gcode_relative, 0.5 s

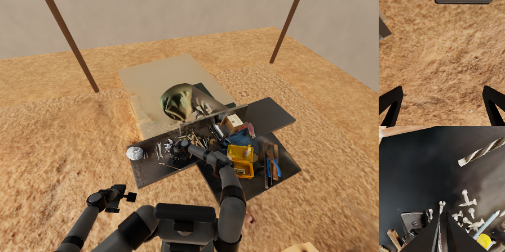R 485 86 16, 9 -5 -99, 43 90 0, 8. L 125 370 140, 1 0 -100, -100 0 -1, 89. Camera -117 -14 1102, 64 3 -77, 6 -100 1

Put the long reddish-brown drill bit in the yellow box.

T1 G91 G1 X-3.9 Y1.9 Z24.5 A0.0 B0.1 C-2.6 S8.5
